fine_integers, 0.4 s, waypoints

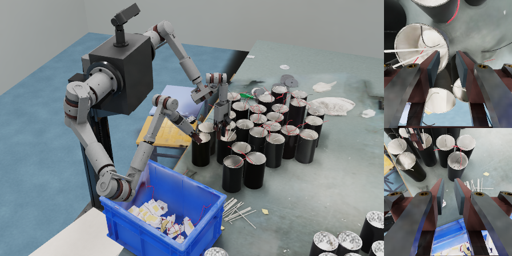R 414 -161 339, 32 50 -81, 84 -55 -1, 16. L 444 115 181, -1 0 -100, -45 -89 0, 26. Camera 863 -1477 1347, -28 78 -56, 94 34 0
41408,-16054,33863,-24037,-12970,-7754,1588,44389,11525,18063,-30543,7322,130,2553

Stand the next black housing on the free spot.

41411,-16042,33876,-24034,-12970,-7758,1760,44452,11478,19223,-30588,7225,54,2618
